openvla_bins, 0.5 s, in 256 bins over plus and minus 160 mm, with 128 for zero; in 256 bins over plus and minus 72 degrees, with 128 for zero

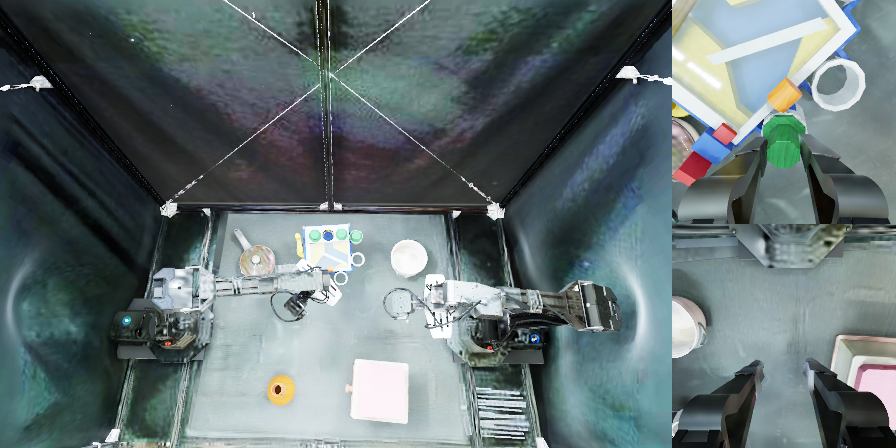R 252 237 995, 1 41 91, -2 91 -41, 33. L -47 170 1143, -2 17 99, 75 66 -9, 23. Camera 1241, -1 -41 -91

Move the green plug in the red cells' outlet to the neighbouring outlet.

128 128 128 128 128 128 147 128 127 119 128 128 128 0
